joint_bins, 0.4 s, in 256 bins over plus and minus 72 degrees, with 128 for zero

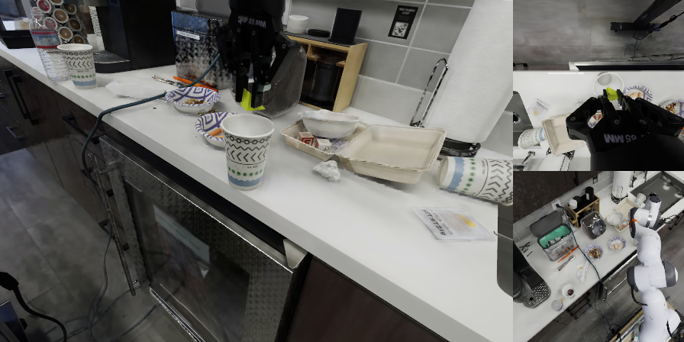R joints -2 31 -49 -91 25 112 -56, 508 -437 163, -1 0 -100, 0 100 0, 28. Camera 200 -692 299, 67 49 -56, 64 -77 9

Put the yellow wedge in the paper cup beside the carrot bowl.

128 130 130 124 130 133 127 0
